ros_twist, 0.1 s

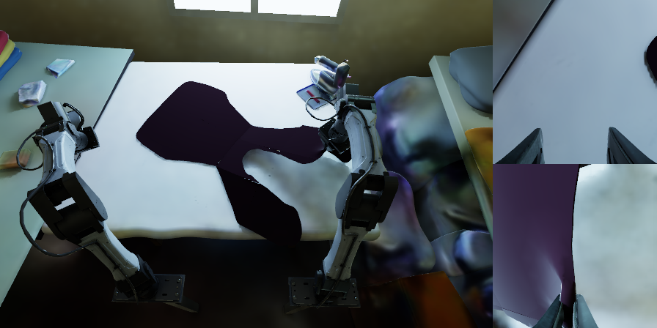R 425 -298 175, 19 4 -98, -78 -60 -18, 9. L 428 520 168, 50 24 -83, 43 -90 0, 44. Camera -107 -39 917, 52 2 -85, 2 -100 0

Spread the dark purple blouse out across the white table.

right_twist: {linear: {x: -0.092, y: 0.045, z: -0.050}, angular: {x: -0.07, y: 0.23, z: -0.38}}
right_gripper: {position: 0.000}
left_twist: {linear: {x: 0.000, y: 0.000, z: 0.000}, angular: {x: 0.00, y: 0.00, z: 0.00}}
left_gripper: {position: 0.044}
